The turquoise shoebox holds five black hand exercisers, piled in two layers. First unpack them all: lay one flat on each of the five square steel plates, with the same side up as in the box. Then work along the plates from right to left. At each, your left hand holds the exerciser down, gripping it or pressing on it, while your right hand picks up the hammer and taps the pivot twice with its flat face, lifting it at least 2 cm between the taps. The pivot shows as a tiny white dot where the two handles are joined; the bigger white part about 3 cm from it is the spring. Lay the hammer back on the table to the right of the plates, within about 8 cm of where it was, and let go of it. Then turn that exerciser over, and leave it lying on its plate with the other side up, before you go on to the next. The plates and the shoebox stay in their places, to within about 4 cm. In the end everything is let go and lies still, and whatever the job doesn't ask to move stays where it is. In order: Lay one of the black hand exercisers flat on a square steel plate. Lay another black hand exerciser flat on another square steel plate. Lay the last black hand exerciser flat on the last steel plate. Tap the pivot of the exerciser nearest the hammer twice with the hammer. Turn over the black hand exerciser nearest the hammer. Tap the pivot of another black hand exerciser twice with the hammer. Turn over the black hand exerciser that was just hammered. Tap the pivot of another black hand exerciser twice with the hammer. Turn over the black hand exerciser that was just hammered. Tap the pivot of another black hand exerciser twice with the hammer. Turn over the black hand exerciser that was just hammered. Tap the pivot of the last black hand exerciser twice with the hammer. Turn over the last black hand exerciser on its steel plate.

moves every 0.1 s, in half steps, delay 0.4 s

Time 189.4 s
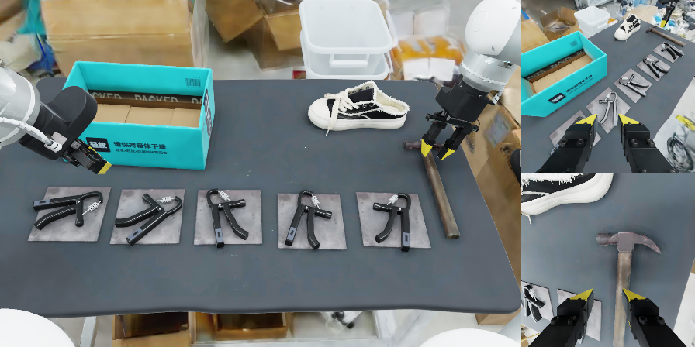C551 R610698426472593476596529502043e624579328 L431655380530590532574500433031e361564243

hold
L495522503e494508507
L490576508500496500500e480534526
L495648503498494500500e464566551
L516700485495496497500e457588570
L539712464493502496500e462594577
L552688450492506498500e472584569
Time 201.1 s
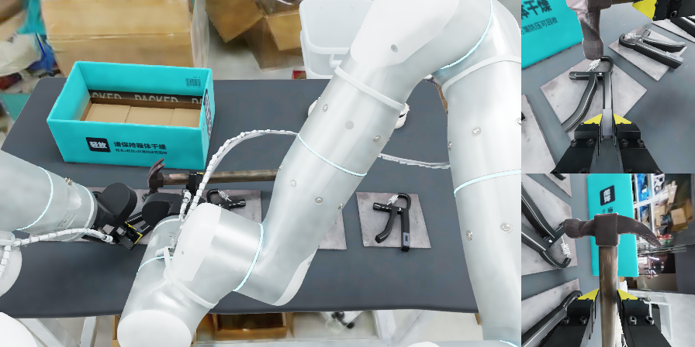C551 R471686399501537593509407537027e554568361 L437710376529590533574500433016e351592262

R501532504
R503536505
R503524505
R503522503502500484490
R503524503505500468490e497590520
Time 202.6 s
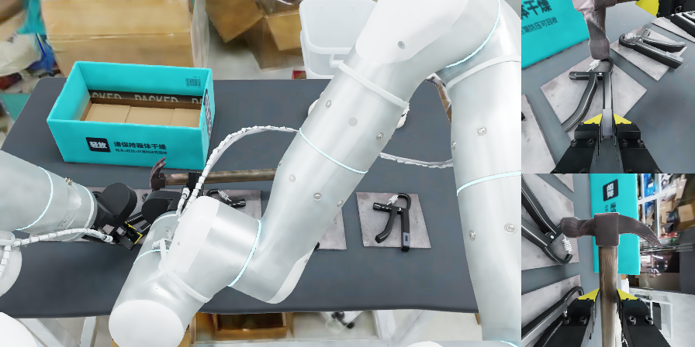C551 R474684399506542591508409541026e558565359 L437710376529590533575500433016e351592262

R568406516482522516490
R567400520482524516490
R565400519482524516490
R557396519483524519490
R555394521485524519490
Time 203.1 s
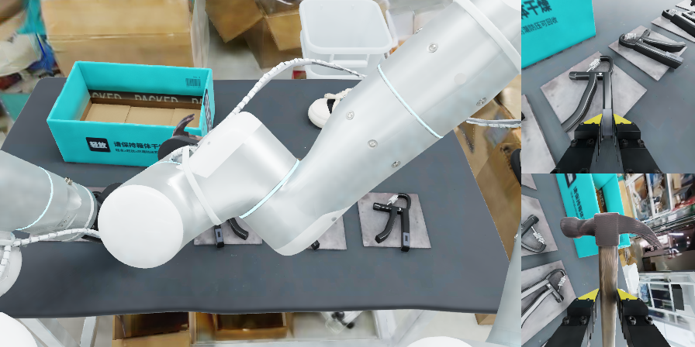C551 R488662401515559579528420554026e581544342 L437710376529590533575500433016e351592262

R553392520485524519490
R529426517493514513490
R505458515503506507490
R498492502
hold
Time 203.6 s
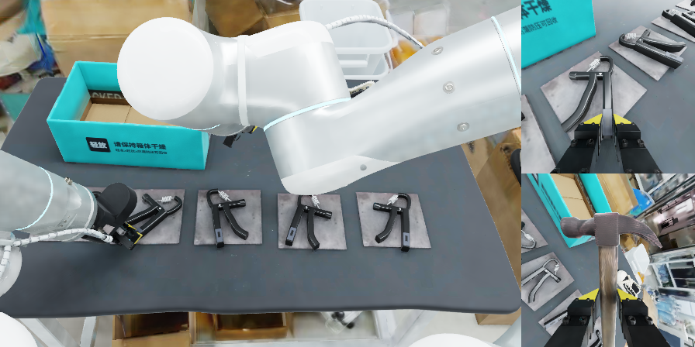C551 R504642403522575562548436560026e602540324 L437710376529590533575500433016e351592262

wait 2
R508504508498502502490e504504501
R541516534489512502490e509512506
R591534570479526503490e516524512
R641554600470540505490e521536517
R682576610463550508490e526546522
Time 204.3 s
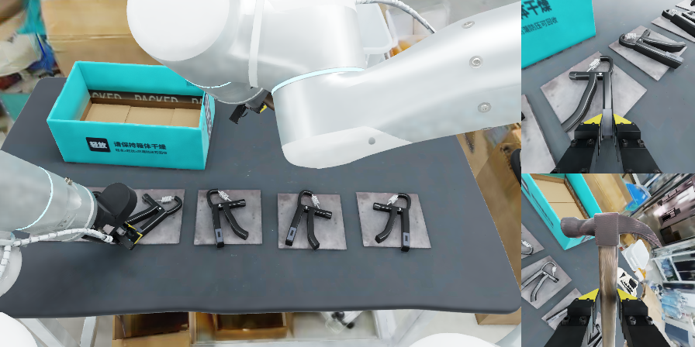C551 R507635405521577560554439558026e606540320 L437710376529590533575500433016e351592262

R713598602456556512490e527556525
R731616584453558518490e529562527
R740628563452560522490e526568529
R736636538453558524490e524572530
R720634516457556527490e520574529
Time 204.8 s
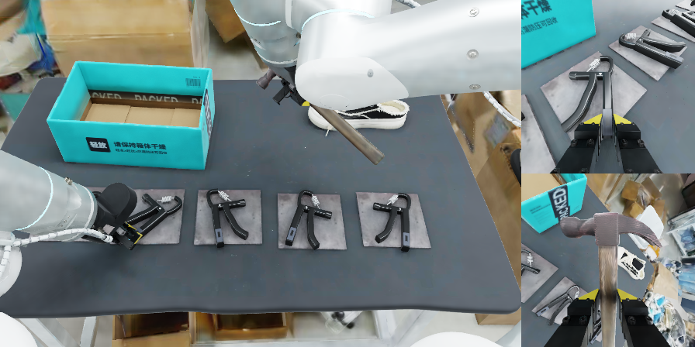C551 R534648420530590532571457556026e610548323 L437710376529590533575500433016e351592262

R699626501465552529490e518572527
R676612493473548529490e515566524
R653596488480540524490e510560521
R626576488485532519490e506550518
R592556490491526512490e503540513
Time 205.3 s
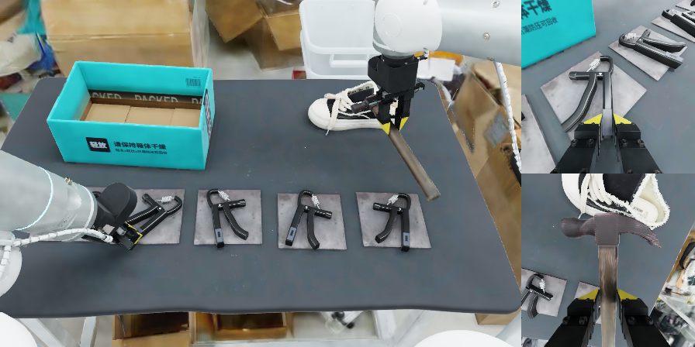C551 R583679427510598482595495530026e616564329 L437710376529590533575500433016e351592262

R560532497496516507490e502524509
R529514500500506502490e501510504
R510506500
hold
hold
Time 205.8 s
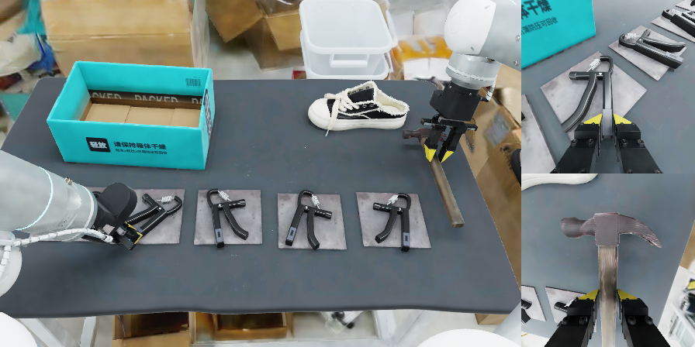C551 R610698424485594468599517503026e619576333 L437710376529590533575500433016e351592262

hold
hold
hold
hold
hold
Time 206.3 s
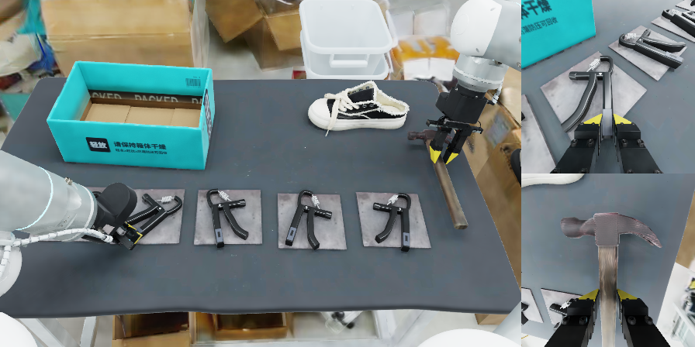C551 R613699424484594469598517501026e619577333 L437710376529590533575500433016e351592262

R500512500
R500524500500500498490
R500526498
R497528495
R498530498
R500524498
R500516498
R500510500
R500506500500500498517
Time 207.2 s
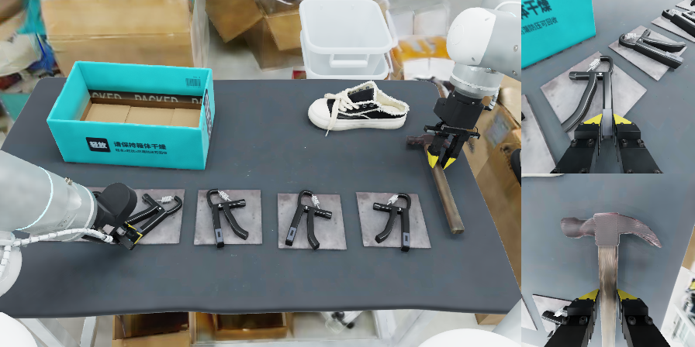C551 R613704424485594469599517501026e619579334 L437710376529590533575500433016e351592262

R500502500500500498517
R498500500500500500515
hold
hold
hold
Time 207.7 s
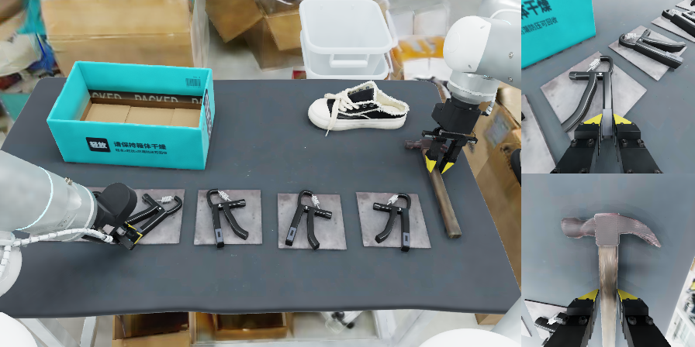C551 R613708424485594469599516501033e619581335 L437710376529590533575500433016e351592262

hold
R500470500 L500476500
R500440500 L500452500
R493442505503498507525 L507448504499498485490
R483464504505498513525 L519460504498496471490
R476480499505498515514 L516476500496492464490
R477482495505496515500 L513478499494490464490
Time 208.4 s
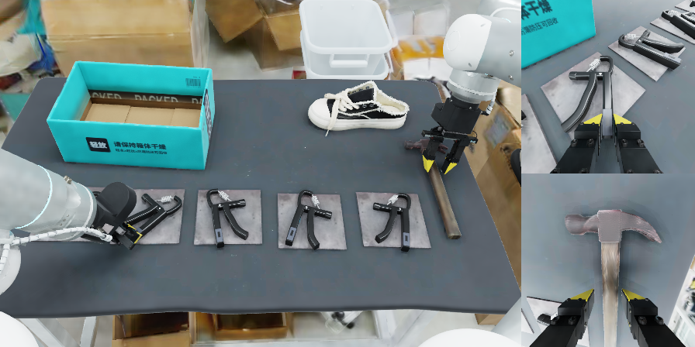C551 R613705423485594468599516501042e619580334 L437708376529590532575499434016e351592261

R474482496504496517500 L510476502494490464490
R474482496504496517500 L509474504496490464490
R478482499507496516500 L509474504498490465490
R478480497507498516500 L509474504496492464490
R476480497504498517500 L509474504496492462490
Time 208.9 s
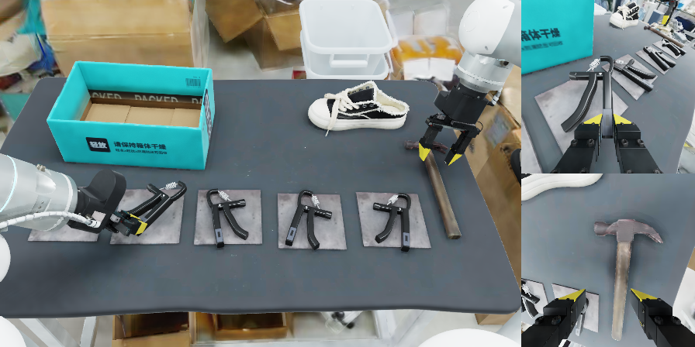C551 R608697423476592471596527504066e622578330 L443699376551581531573478436016e352600251

R476480497504496517500 L507474506496490464490
R478480499504496517500 L507476504496490464490
R478480497505498515500 L509476504496492464490
R480480499505498515500 L509476504496492464490
R478480497506496518500 L509476504496492464490
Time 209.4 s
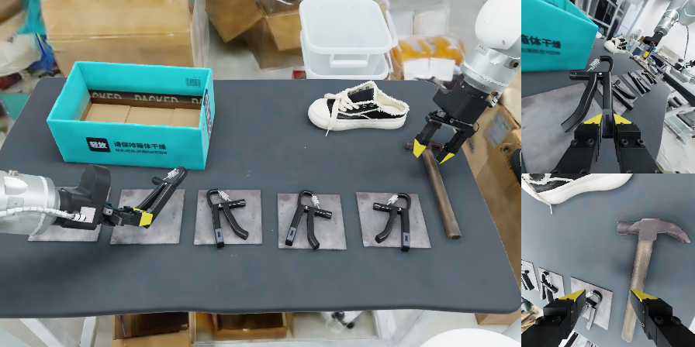C551 R602693422463589473591540508066e626580325 L447692377573561531566453441016e355616240

R478480499504496517500 L511476505496492464490
R480480497505498515500 L512476503496492464490
R479480501505498515500 L512476503496494464490
R478480497504496517500 L512476503496494464490e522542485
R478482499504496517500 L509476504496492464490
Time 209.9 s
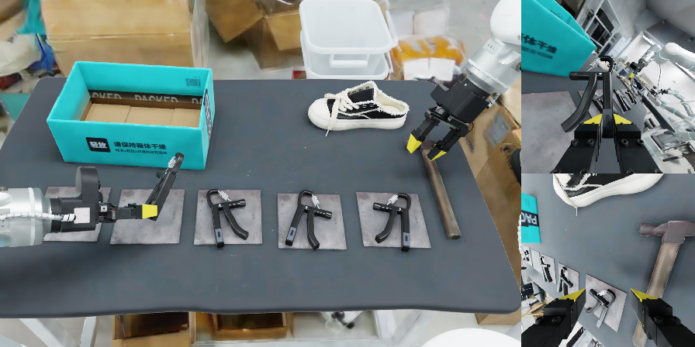C551 R596689421452584474584552513066e629583322 L452686377587536534550431447016e360630233

R480480499507498516500 L514478501496494464490
R489486502504500509500 L511490498497496479490
R498494500 L500500500499498496490
hold
hold
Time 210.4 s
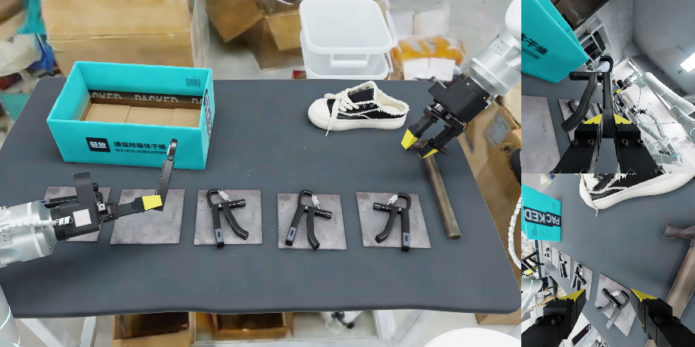C551 R591684420441577475576563517066e631587320 L456679378592508538528417452016e366641230

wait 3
R418506502506492520500e501528504
R246498497519478560500e502586511
R279498490513480550500e500572510
R228464462515474561500e490588516
R263436476519484560500e491582510
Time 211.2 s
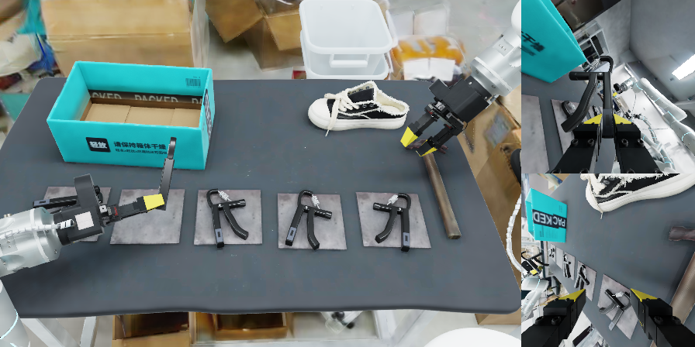C551 R588683420438575477572566519066e632590319 L456678378592504539524415453016e368645229

R347460469506488536500e492554506
R453488483503494507500
R503498505
R506500501
hold
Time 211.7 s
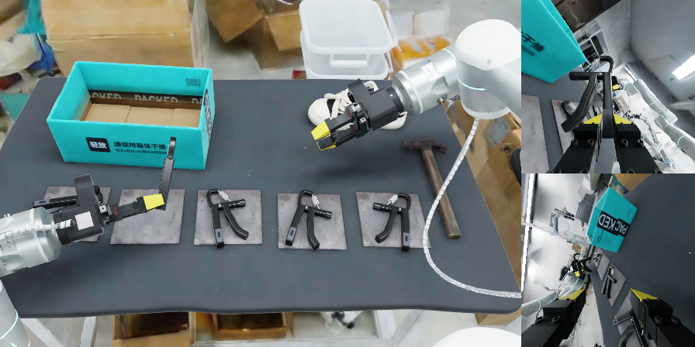C551 R532676417412541474529588538066e632608321 L456678378592504539524415453016e368645229

hold
R473510494501498506500e494516507
R395528474502494525500e481558518
R298540439506488546500e460604532
R227536400505482559500e437632543
R314520416500484535500e454584530
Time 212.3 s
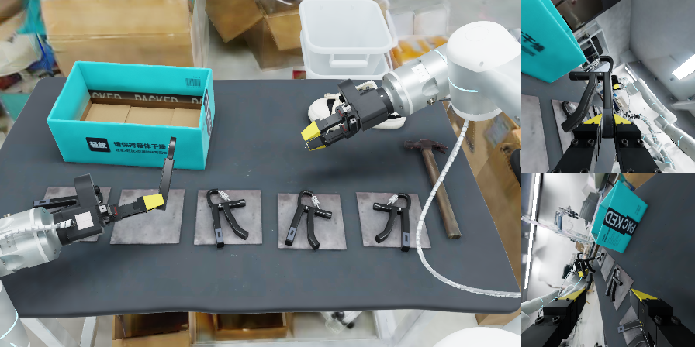C551 R529675417412539474527588540066e630611322 L456678378592504539524415453016e368645229

R323500412499488533500e449576527
R325478429503496540500e443580524
R339480414499490533500e445570524
R418490444499492512500e470528516
R482500488
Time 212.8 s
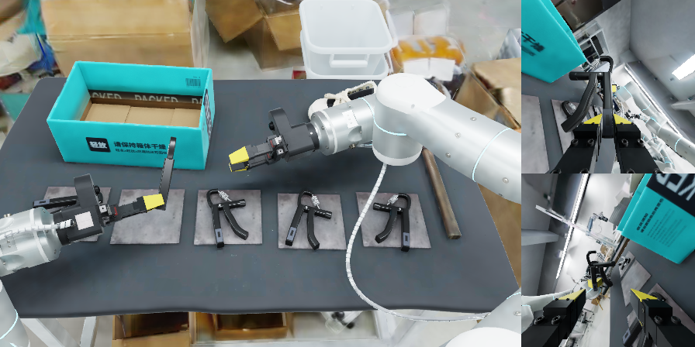C551 R486679404405509469493588546066e622631328 L456678378592504539524415453016e368645229

R502504500
hold
hold
hold
R489498495500500502500
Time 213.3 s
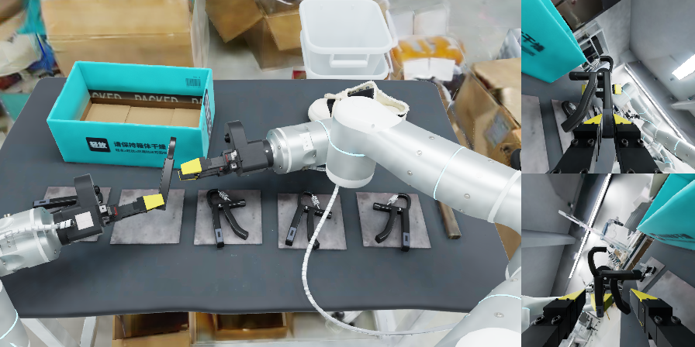C551 R463676394406493466477585547066e614641331 L456678378592504539524415453016e368645229

R479494493502502502500
R479492491
R476492486
R472494487
R472496487
R478496487 Le491488504
R485498493 Le490486506
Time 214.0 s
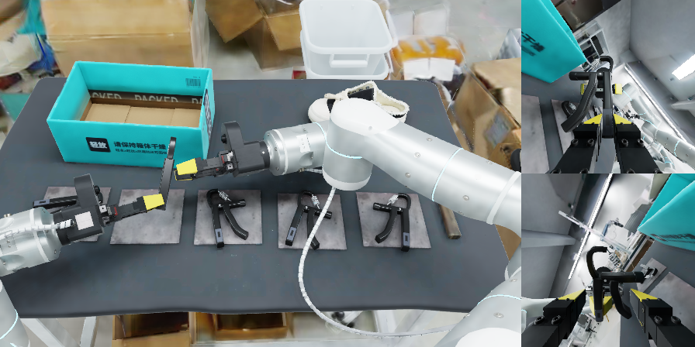C551 R461675393406493467477585548066e614641331 L456678378592504539524415453016e368645229

R491498496500500500460 L505500497
R495498497500500500460 L507498497
R497498497500500500460
R497498497500500500460
R497498497500498500460
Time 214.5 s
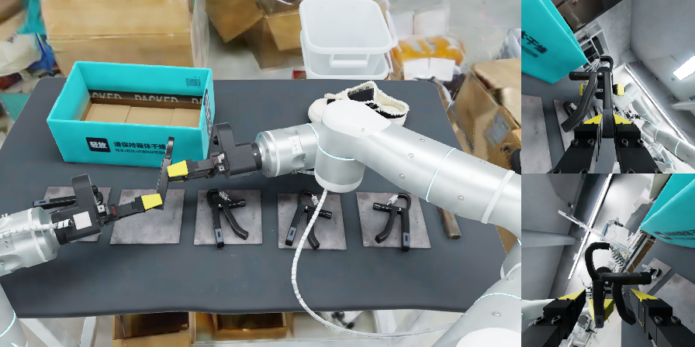C551 R456675392406493467477585547060e613642332 L455678378592504540524415453016e367643229

R497498497500498500460
L502498500500500498518
L502498500500500498518
L502500500500500498514
hold
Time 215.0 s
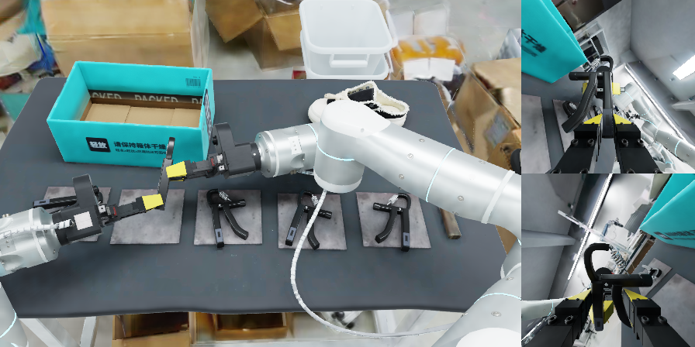C551 R456675392406493468477585548047e613642332 L456678378592504540524415453016e367643229

hold
hold
hold
R509500504499500494490 L489502495
R519502506501500488490 L478500491
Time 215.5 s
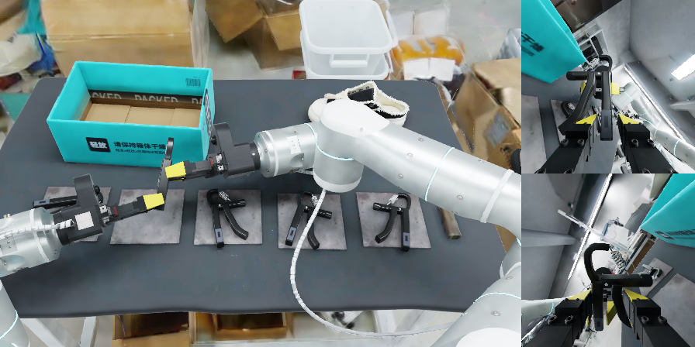C551 R456675391406493467477585548047e613641332 L456678378592503540523415453031e367643229

R519500508503502488490 L473502492
R503502505501500480490 L467502492e492472490
R491510496501500469490 L467502490e492470490
R481508492504498464490 L468504487499502506500
R477506482502496464490 L470504487502504509500
R477506484502496464490 L466504496505506513500
R478508487502496464490 L464504504506508518500
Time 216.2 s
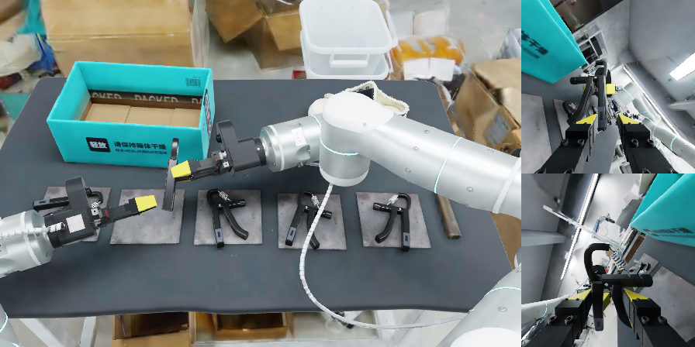C551 R459677393405506468490588546047e615633334 L452677376592502539523415452031e366640228

R476508486504494464490 L463500508508510520500
R476510488504496464490 L465498510510510521500
R474508490502496464490 L465498510510510521500
R476510488502496464490 L465498508508510518500e477454528
R473510492504496466490 L465496510508510518500e477452528
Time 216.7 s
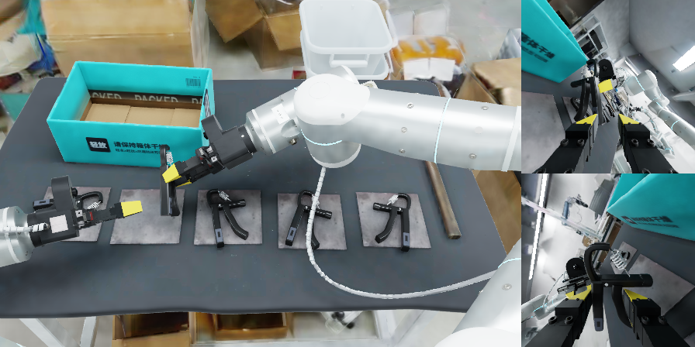C551 R456682393412534468517587545047e613613342 L446678374593509535527418449031e363634228

R475510492504496466490 L468498507508510520500
R475512494502496464490 L472496508508510520500
R474510498502498466490 L469492509508510518500
R471510500502498466490 L467492509508510518500
R473510500502498466490 L467492509508510520500
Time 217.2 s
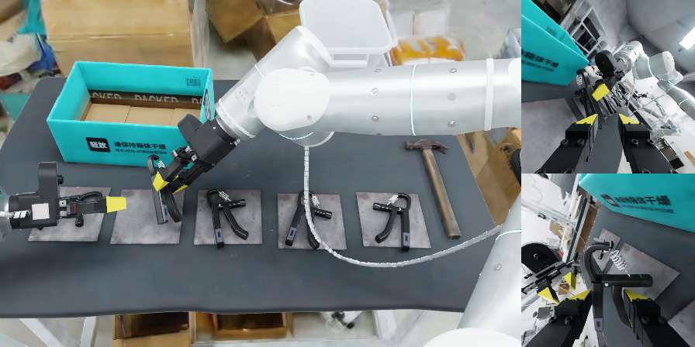C551 R452687391431564467548575546047e600593352 L438678375594523527535428440031e358623235

R471510502504498466490 L467490511510510521500
R471510502504498466490 L467488511510510519500
R469510501501498467490 L469490509508510518500
R465510502499498467490 L467488509508510520500
R464510504499498467490 L469486509510510521500
